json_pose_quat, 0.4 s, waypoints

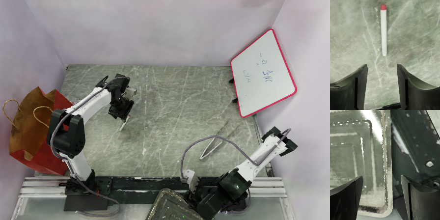R -60 -146 86, 14 59 -80, 87 -45 -18, 53. L 314 185 86, 18 -8 -98, -42 -91 0, 43. Camera -166 -12 971, 51 -3 -86, -1 -100 3
{"right": {"position": [-0.060, -0.146, 0.086], "rotation": [0.232, -0.824, -0.468, -0.219], "gripper": 0.053}, "left": {"position": [0.314, 0.185, 0.086], "rotation": [0.019, 0.972, -0.214, 0.098], "gripper": 0.043}}

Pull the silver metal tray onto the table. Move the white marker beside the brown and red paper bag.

{"right": {"position": [-0.060, -0.145, 0.083], "rotation": [0.233, -0.822, -0.463, -0.236], "gripper": 0.054}}
